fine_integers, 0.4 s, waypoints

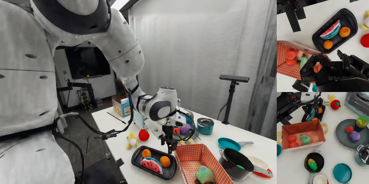R 464 40 115, -3 2 -100, 23 97 1, 62. Camera 110 -280 590, 52 80 -29, 82 -56 -9
46371,4022,11514,-3540,-30927,-222,6185

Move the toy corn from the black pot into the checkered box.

51721,-2048,18364,-3639,-31201,-71,4140
